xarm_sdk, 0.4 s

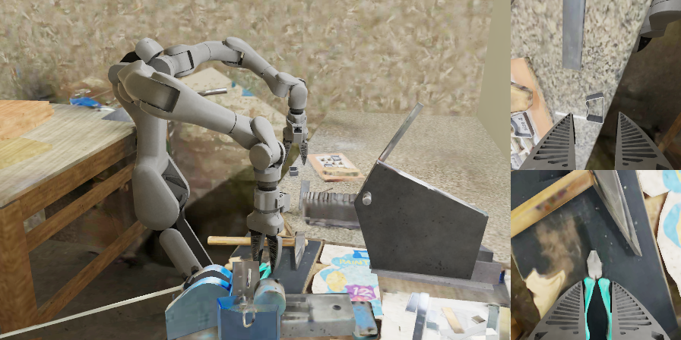R 422 -401 20, -1 -3 -100, 87 -50 1, 46. L 473 409 57, -3 24 -97, -99 -12 0, 74. Camera 533 -1766 812, -10 93 -34, 99 10 0
right.set_servo_cartesian([421.8, -400.8, 19.6, 179.7, 1.8, 59.9])
right.set_gripper_position(328)
left.set_servo_cartesian([472.6, 409.2, 57.0, 179.7, 14.3, -83.3])
left.set_gripper_position(523)

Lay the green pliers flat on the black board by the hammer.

right.set_servo_cartesian([423.0, -399.8, 19.0, 179.7, 1.8, 59.9])
right.set_gripper_position(401)
left.set_servo_cartesian([474.3, 410.5, 57.6, 180.1, 14.8, -83.1])
left.set_gripper_position(403)
